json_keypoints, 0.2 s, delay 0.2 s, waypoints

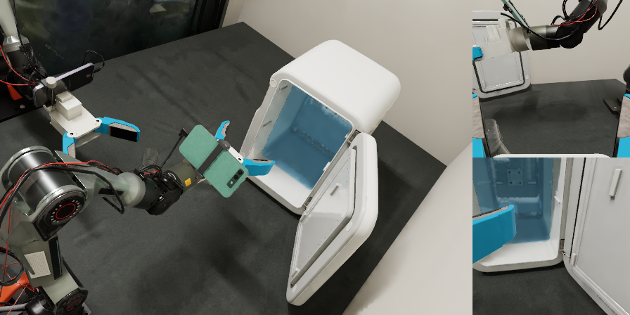R 472 -226 237, 95 26 -15, 26 -96 1, 139. L 171 -120 181, 32 -95 0, -94 -32 -8, 157. Camera -57 -698 873, 52 49 -70, 83 -49 27
{"right": {"points": [357.9, -257.1, 254.9, 451.5, -149.2, 236.7, 493.3, -302.7, 237.6]}, "left": {"points": [132.3, -6.2, 180.8, 87.4, -148.2, 173.8, 254.4, -91.4, 188.0]}}

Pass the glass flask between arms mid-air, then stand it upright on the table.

{"right": {"points": [255.6, -188.5, 282.7, 312.9, -94.3, 212.0, 366.1, -184.6, 212.6]}, "left": {"points": [194.4, 101.9, 206.0, 194.1, -45.1, 180.8, 335.6, 61.1, 181.4]}}
